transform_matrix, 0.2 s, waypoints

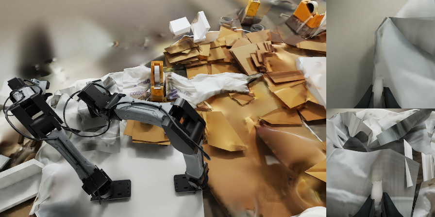R 313 199 184, 65 38 -66, 40 -91 -12, 9. L 467 510 37, 57 -1 -82, 0 -100 1, 9. Camera -185 -38 838, 56 -4 -82, -9 -100 -1
right matrix: 0.640 0.403 0.654 0.313 0.185 -0.907 0.378 0.199 0.746 -0.121 -0.655 0.184; gripper: 0.009
left matrix: 0.825 0.001 0.565 0.467 0.006 -1.000 -0.009 0.510 0.565 0.011 -0.825 0.037; gripper: 0.009

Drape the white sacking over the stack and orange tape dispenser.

right matrix: 0.700 0.446 0.557 0.313 0.208 -0.874 0.438 0.219 0.683 -0.191 -0.705 0.153; gripper: 0.000
left matrix: 0.811 0.092 0.577 0.457 0.065 -0.996 0.068 0.547 0.581 -0.017 -0.814 0.041; gripper: 0.000
